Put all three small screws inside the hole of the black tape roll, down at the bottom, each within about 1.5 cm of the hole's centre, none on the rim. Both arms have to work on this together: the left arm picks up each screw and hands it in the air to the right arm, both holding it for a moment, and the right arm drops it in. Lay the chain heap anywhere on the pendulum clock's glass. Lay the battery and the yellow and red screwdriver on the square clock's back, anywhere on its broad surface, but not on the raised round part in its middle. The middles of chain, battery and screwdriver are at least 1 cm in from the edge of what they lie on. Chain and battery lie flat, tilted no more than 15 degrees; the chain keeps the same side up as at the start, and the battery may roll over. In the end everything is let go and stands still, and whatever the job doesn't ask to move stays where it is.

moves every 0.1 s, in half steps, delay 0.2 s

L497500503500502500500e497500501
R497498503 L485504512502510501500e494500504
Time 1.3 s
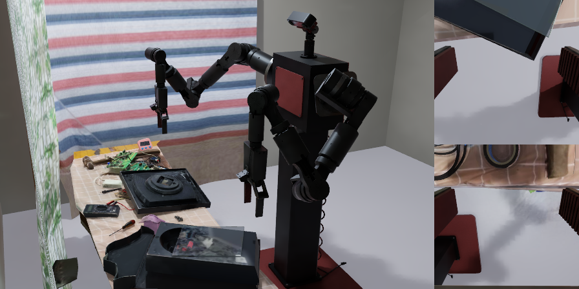C520 R438681793500600500468500595086e473649833 L532680589499600502469498595086e576653577

R496498505 L470504525506520502500e487498508
R497498503 L454504539509528505500e479498511
L440504553510536508500e473496516
L430502564512544509500e465494519
L423500572511548510500e460492524
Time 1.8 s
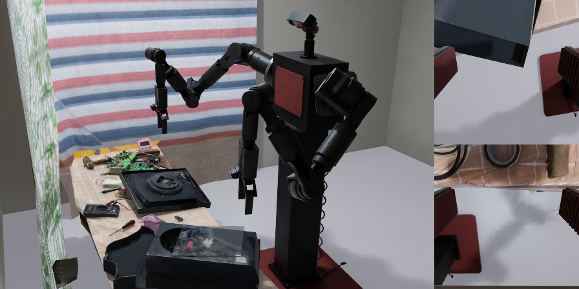C520 R438681793500600500468500595086e473649832 L522680597495600507491492599086e571652579

L418498579512552513500e458490527
L415494586512554515500e456488529
L415490588510554519500e456486529
L417488589510556520500e457484529
L421488588508554520500e457482529
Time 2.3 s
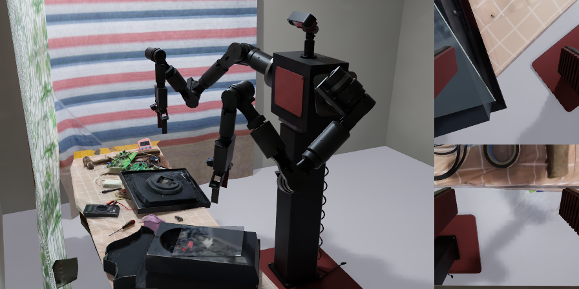C520 R438681793500600500468500595086e473649833 L500678619489597521543486589086e560648585

L424486585506550519500e459480530
L431484579504546518500e462480529
L441484568504538518500e468482524
L450486561503534516500e475484521
L461490550502528513500e479486518
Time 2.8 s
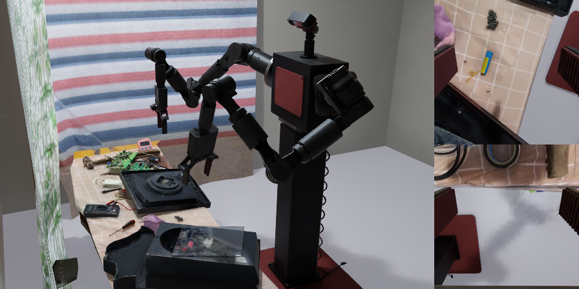C520 R438681793500600500468500595086e473649833 L481673640483593533581494559086e551644592

L473494535500518511500e486492514
L484498520501510504500e493496508
L494502506e497498503
L499504497
L501506496
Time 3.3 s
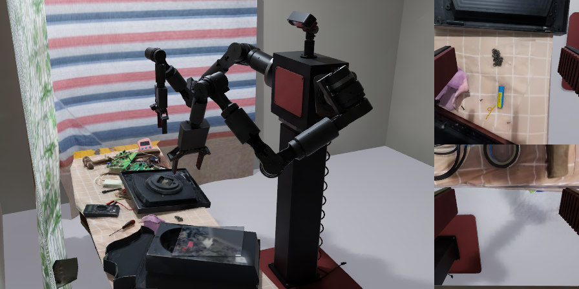C520 R438681793500600500468500595086e473649833 L474670649481591536590501544086e547641596

L501506496
L503506497
L501504498
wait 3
L502526490494500498500e507506498
L503590467479500494500e518518498
L512656438463502491500e529528496
L527686420454506487500e537534497
L536674417455508488500e535532498
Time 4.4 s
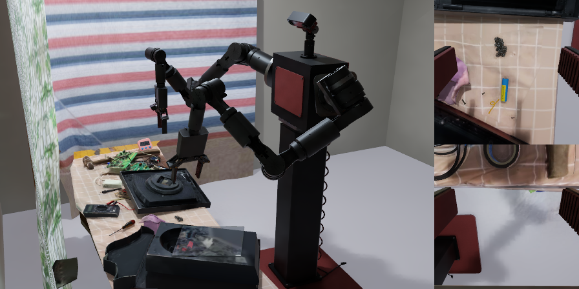C520 R438681793500600500468500595086e473649833 L474687642484596523590504544086e549644595

L530618441469508491500e526522499
L516550474487504495500e511510500
L504510495
hold
hold
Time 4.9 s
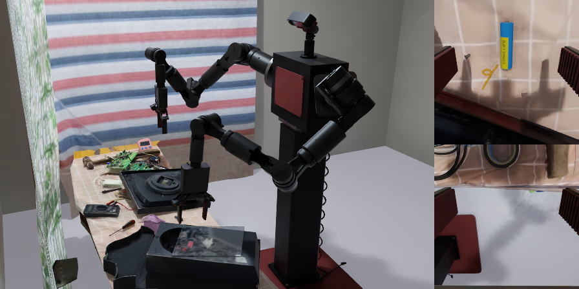C520 R438681793500600500468500595086e473649833 L480713630492600501592507538086e555649595

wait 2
R500500500500500500469 L500504500500500500460
R500500500500500500469 L500510500500500500460
R500500500500500500476 L500512500500500500460
R500500500500500500495e494488523 L501510498500500500467
R500500500500500500505e492484529 L503508499500500500486
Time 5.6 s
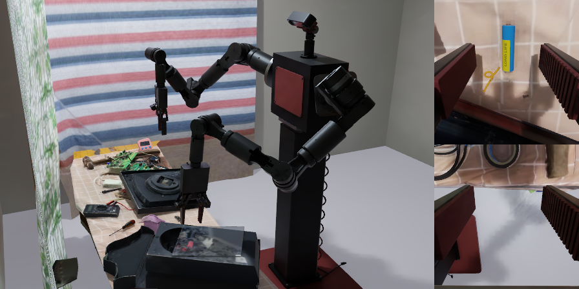C520 R438681793500600500468500595049e473649833 L480713630491600502592508538039e555649595

R501500503500498500477 L502508501
R502500501500500500476 L500506500
R501500498500500500482 L500506500
Re491480531 L500506500
Re489478536 L502506501
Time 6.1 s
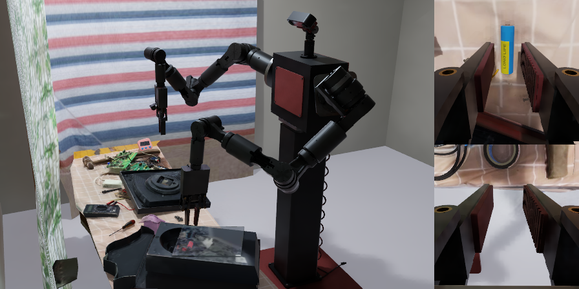C520 R438681793500600500468500595023e472647836 L480715630491600502592508538025e556650595

R501500504 L502506501
L500506500
hold
R501500498500502500484e491478531 L500504500
R500500500500502500484e490476533 L502506501
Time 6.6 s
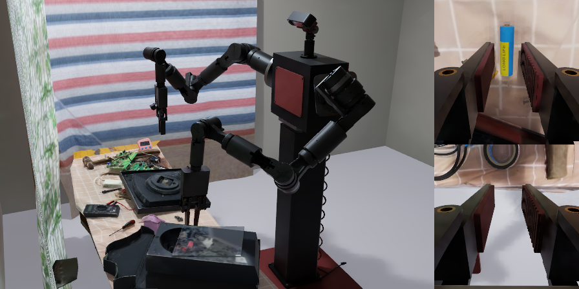C520 R438681793499600500468500595025e471645840 L480716630491600502592508538025e556650595

R501500504500498500488 L503506499
L501506498
L500506500
Re491476524 L500506500
Re490474528
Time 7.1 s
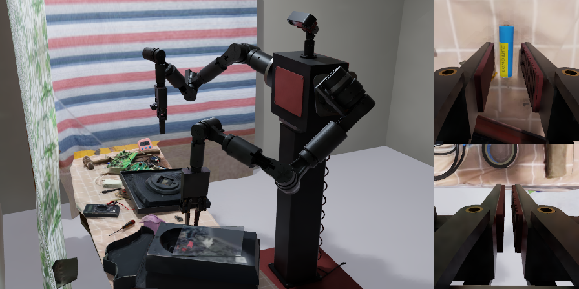C520 R438681793500600500468500595006e470643843 L480717630491600502592508538025e556650595

hold
hold
hold
hold
hold
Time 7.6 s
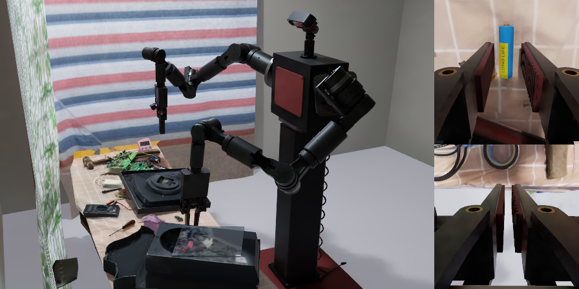C520 R438681793499600499468500595006e469640846 L480718630491600502592508538025e557650595

hold
L500506500e502502501
L500520500e506506502
L501524498e506506500
L503512499e504504499
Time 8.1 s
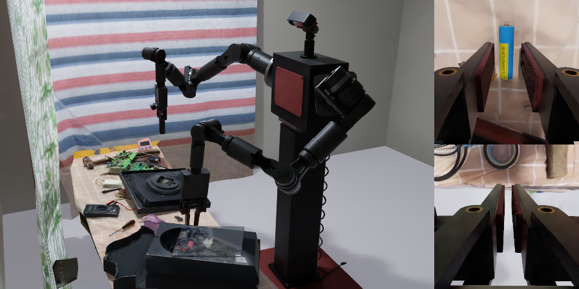C520 R438681793499600499468500595006e469640846 L480720630491600502592508538025e557651595

hold
hold
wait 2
L500502500500498500495
L500500500500498500495
L501500498500500500495
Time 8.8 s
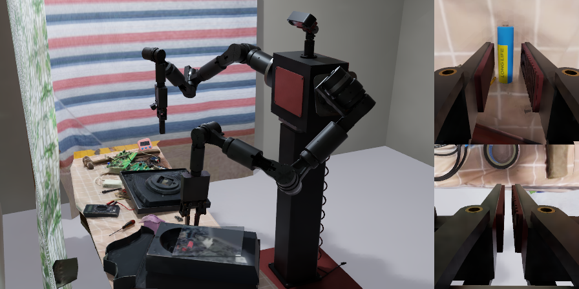C520 R438681793499600499468500595006e469640847 L480721630491600502592508538025e557651595

L501502498500500500490
L500500500500500500495
L500500500500498500490
L504506495498498499493
L503502499500500500495
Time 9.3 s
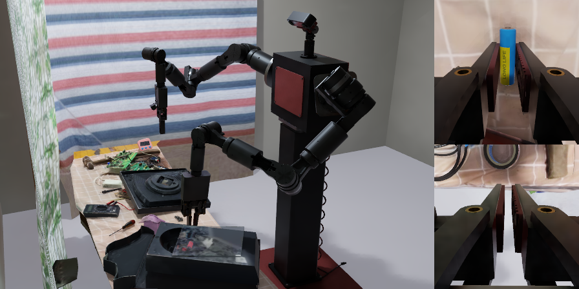C520 R438681793499600499468500595006e469640847 L480721631491600502592508538014e558651595

L501500498500500500494
L501500498500500500505
hold
L500490500
L500480500
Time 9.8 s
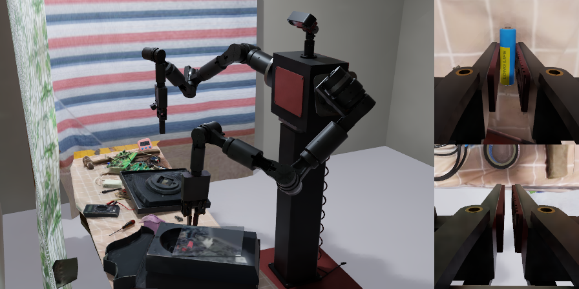C520 R438681793499600499468500595006e469640847 L480721631491600502592508538013e557651595

L498472499
L497470501
L497470501
L498468499
L498468499
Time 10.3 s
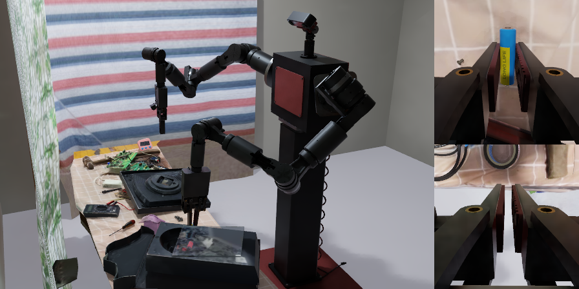C520 R438681793499600499468500595006e469640847 L481716630491600501592507538013e556650595

L499478502
L499490502
hold
hold
hold
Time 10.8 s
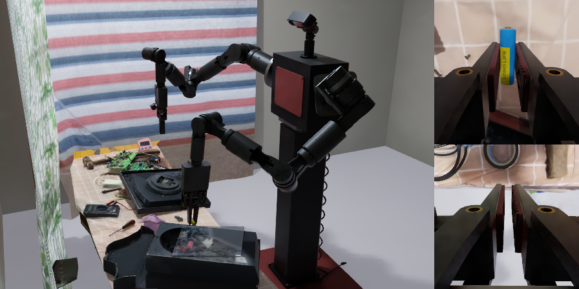C520 R438681793499600499468500595006e469640847 L480711630491600501592508538013e554649597

L497498508500498500500e496500505
L492500527502490501500e491502520
L485500552504480501500e486506538
L481498580506472502500e480508555
L480496601508468503500e477508568
L481492617508466503500e478506577
L484490622509464505500e481504582
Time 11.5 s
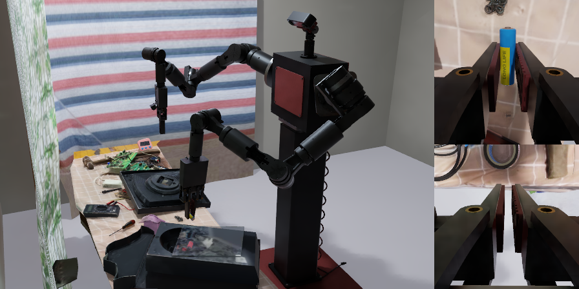C520 R438681793499600499468500595006e469640847 L477710645489599503582507558013e551650606

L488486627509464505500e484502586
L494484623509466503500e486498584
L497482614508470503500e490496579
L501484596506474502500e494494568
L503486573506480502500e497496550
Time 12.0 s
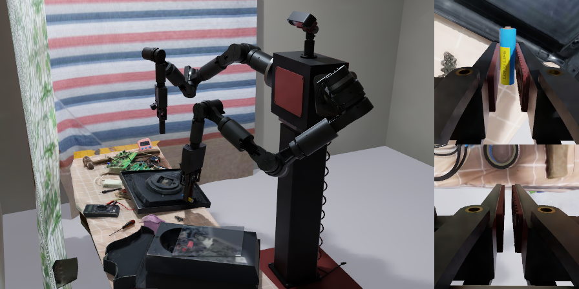C520 R438681793499600499468500595006e469640847 L474707675484599506556504583013e547650624

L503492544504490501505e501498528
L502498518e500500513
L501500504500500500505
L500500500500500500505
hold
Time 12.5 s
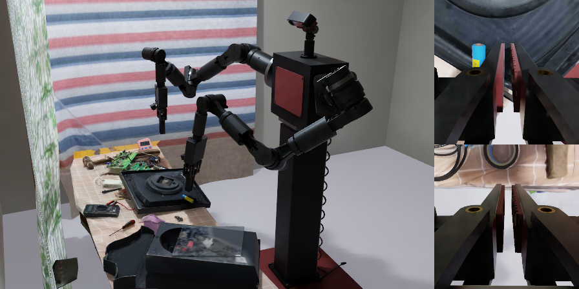C520 R438681793499600499468500595006e469640847 L474705685483598507548502588005e547649633

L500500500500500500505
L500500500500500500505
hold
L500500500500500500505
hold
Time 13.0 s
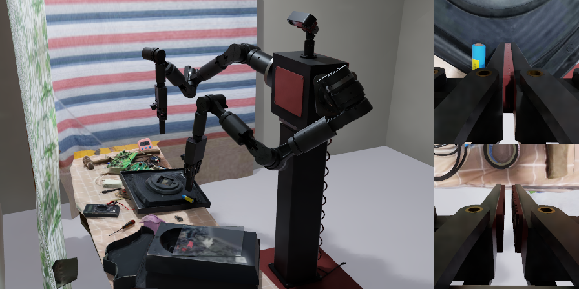C520 R438681793499600499468500595006e469640847 L474705685483598507548502588000e547649632

L500496494500502500528
L500494487499504502528
L501494485497504501523
L503494486498504499507e485484465
L500496487e483482458
L496498482499504502500
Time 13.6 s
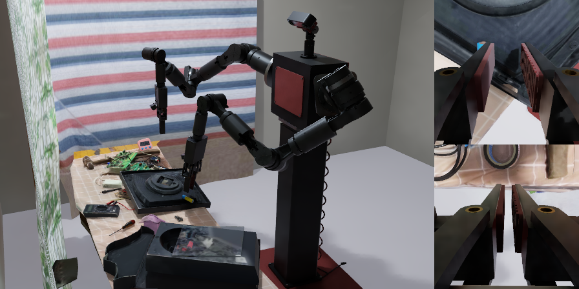C520 R438681793499600499468500595006e469640847 L476705683483598507551502586025e546649630

L498500487
L500500489500502500500
L502502490498504499500e492488476
L501502492e491486473
L498500489
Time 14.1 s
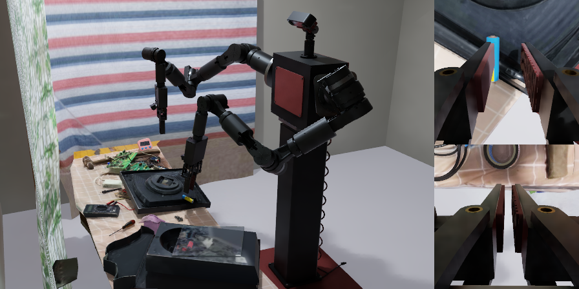C520 R438681793499600499468500595006e469640847 L475705680483598507553503585025e545647624

L499498491
L500500494500502500500
L499502496
L499502496e495492483
L499502496e496490482
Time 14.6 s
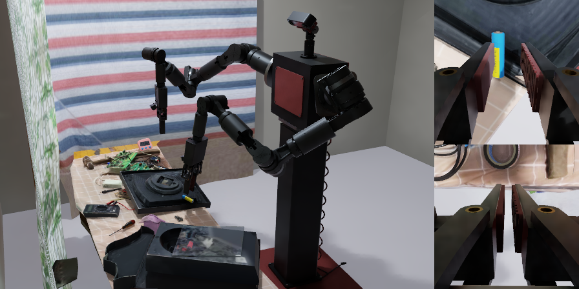C520 R438681793499600499468500595006e469640847 L475704678483598507554504584025e544645621

L499502491500502500500
L500500494
L499500496
L499502496499502502500
L500502494
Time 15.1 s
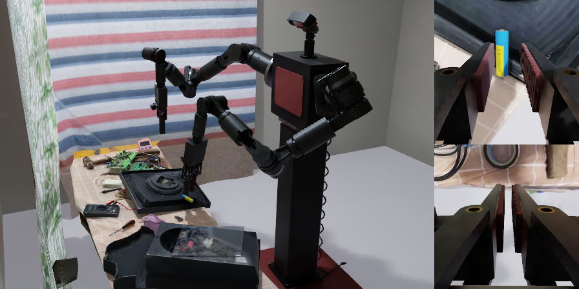C520 R438681793499600499468500595006e469640847 L475704677483598507555503584025e543645618

L502502494
L499502496e495492490
L499502496500502500500e493490489
L499502496
hold
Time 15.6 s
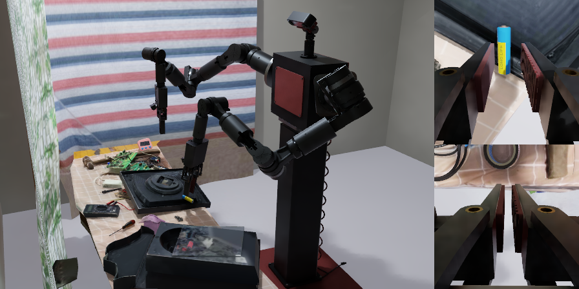C520 R438681793499600499468500595006e469640847 L475705676483598507556504583025e544645617

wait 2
L498510499
L496520501
L496520501
L498520499
L498516499
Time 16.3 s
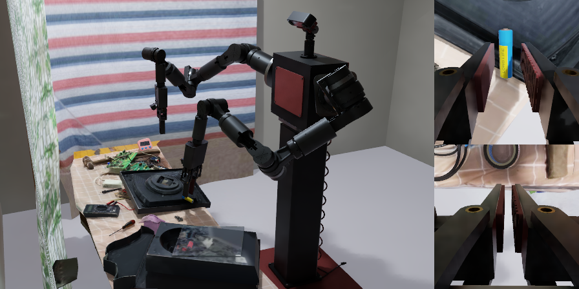C520 R438681793499600499468500595006e469640847 L474707676482598508556504583025e544645616

L498512499
L500506500498500499496
hold
hold
hold
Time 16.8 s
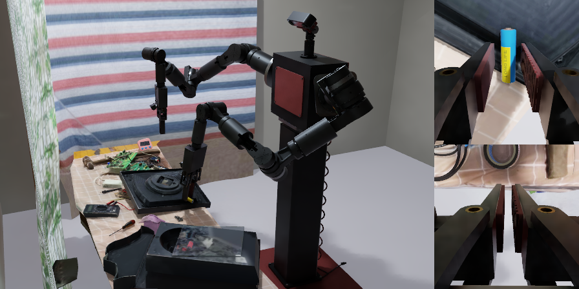C520 R438681793499600499468500595006e469640847 L474710676482598507556504583024e544645616

hold
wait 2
L500502500500500500494
L500502500500500500494
L500500500500500500489
L500500500500500500491
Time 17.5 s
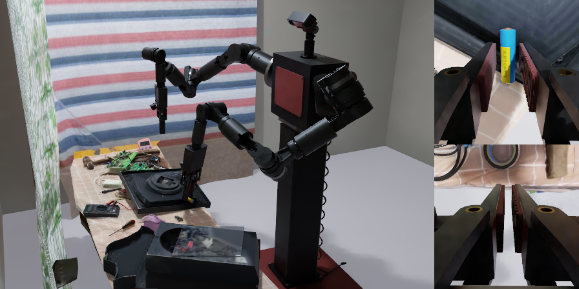C520 R438681793499600499468500595006e469640847 L474710676482598507556504583017e544645616

L499500502500500500492
L500500500500500500494
L500500500500500500494
L500500500500500500495
L500500500500500500495
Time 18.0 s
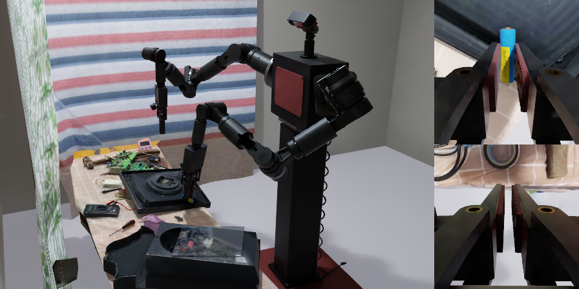C520 R438681793499600499468500595006e469640847 L474710676482598507556504583013e544645616

L501492498500500500504
L503484499
L501482509503496499500
L500480519503494499500
L499486515
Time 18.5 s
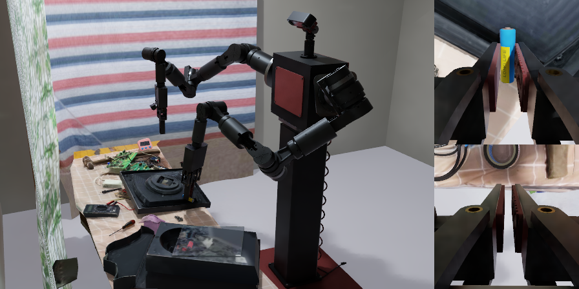C520 R438681793499600499468500595006e469640847 L474708676483598507555504583013e544645617

L500496513500498500500
L498500510e494492500
L498500510500496500500e492490497
L500498511
L497498508500498500500
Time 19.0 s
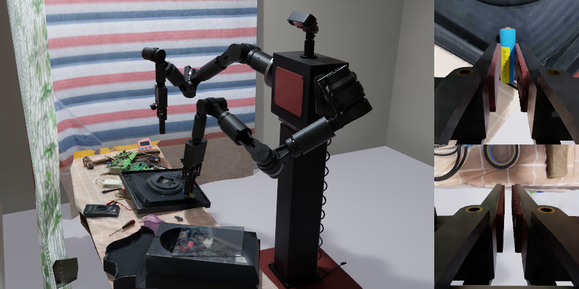C520 R438681793499600499468500595006e469640847 L474707680483598507553503585013e542643619

L499500508
L499500508502498501500
L499500508
L500500506500498500500
L501500504
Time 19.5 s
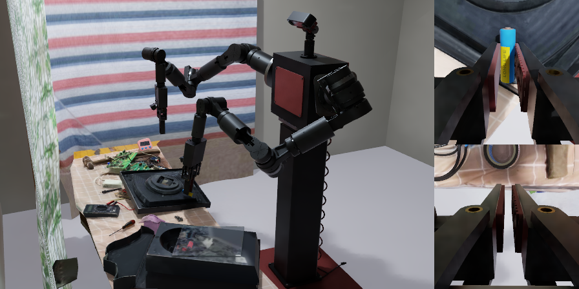C520 R438681793499600499468500595006e469640847 L474706681483598507551503586013e541642619

L501500504e493490495
L498500506e494488494
L497500503500498500500
L499500504
L501502504
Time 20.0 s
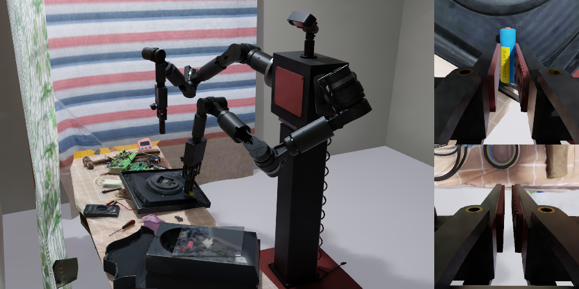C520 R438681793499600499468500595006e469640847 L474707683483598507550503587013e541641620

L499502504
L499502504500498500500
L498500506
L500500506
L499500504502498501500e494490494
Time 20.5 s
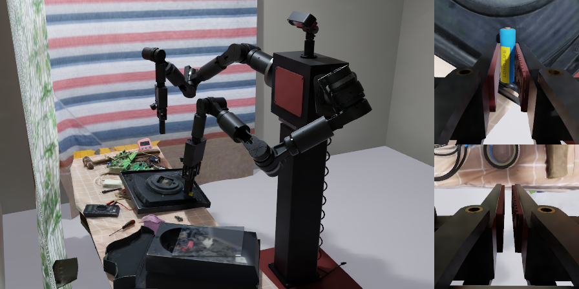C520 R438681793499600499468500595006e469640847 L474707684483598507549502587013e540641620

Le495492492
hold
hold
hold
hold
